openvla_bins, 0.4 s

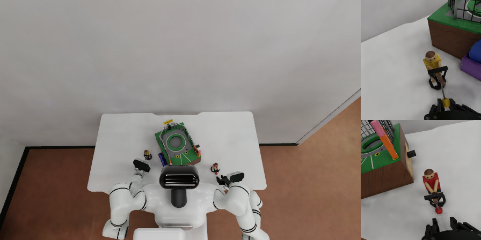R 263 380 1373, -37 -10 92, 92 -16 35, 29. L -239 307 1434, 6 -17 98, 92 40 2, 17. Camera 1441, -2 -48 -88

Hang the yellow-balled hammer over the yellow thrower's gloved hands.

128 128 128 128 128 128 127 130 123 140 174 133 122 6
